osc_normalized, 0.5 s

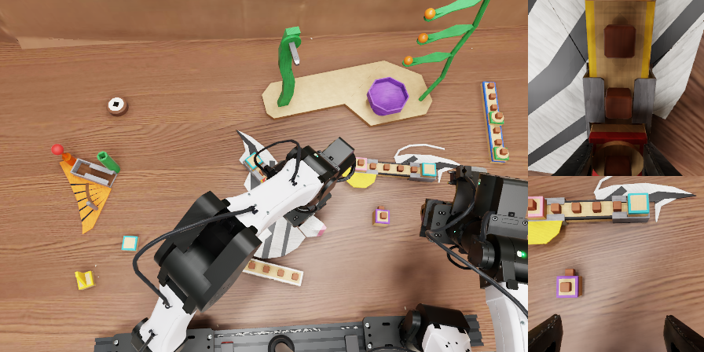R 212 -294 176, 48 -9 -87, -18 -98 0, 63. L 268 -43 39, 0 2 -100, 59 -80 -1, 30. Camera 44 46 888, 34 -2 -94, -6 -100 0

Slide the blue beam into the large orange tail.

[0.000, 0.000, 0.000, 0.000, 0.000, 0.000, -0.35, 0.064, -0.039, 0.123, -0.044, -0.071, -0.003, -0.23]
